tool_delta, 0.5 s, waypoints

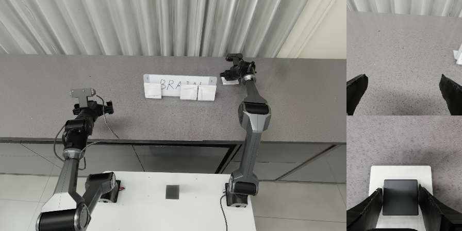R 304 762 748, -4 82 57, 100 0 6, 44. L -320 624 464, -11 55 83, 99 4 10, 97. Camera 785, -1 84 54, 100 1 0

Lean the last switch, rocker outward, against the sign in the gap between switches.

R516495448499499501456 L516497501504509508501
